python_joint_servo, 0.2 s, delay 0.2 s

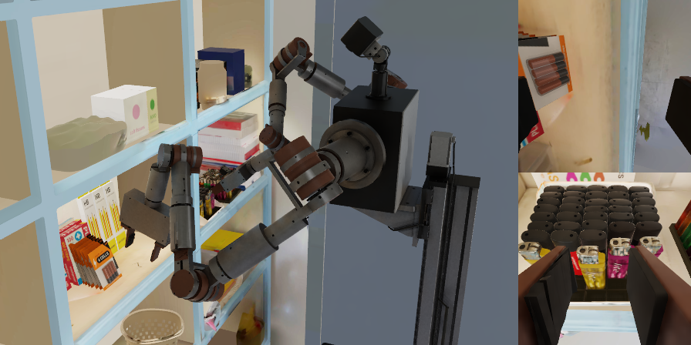R joints -145 -109 154 -96 74 80 129, 474 -46 110, 81 2 -59, 3 -100 1, 30. L joints 43 66 -70 -114 -39 130 45, 459 439 120, 31 -2 -95, -95 3 -31, 72. Camera -332 1594 830, 35 -87 -34, -93 -37 0
right.servo_j([-2.535, -1.902, 2.693, -1.680, 1.286, 1.399, 2.245])
right.gripper.move(0.030)
left.servo_j([0.750, 1.149, -1.230, -1.997, -0.688, 2.270, 0.786])
left.gripper.move(0.072)

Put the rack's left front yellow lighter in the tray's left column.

right.servo_j([-2.501, -1.773, 2.666, -1.943, 1.205, 1.403, 2.369])
right.gripper.move(0.028)
